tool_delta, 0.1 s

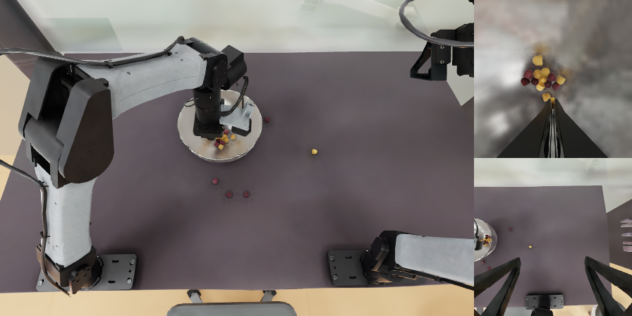R 349 306 318, -1 88 47, 100 0 2, 98. L -61 569 352, -2 100 -1, -4 -2 -100, 6. Camera 617, 1 89 45, 100 -1 0

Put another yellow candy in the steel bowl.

R500500500500500500500 L500500500500500500524
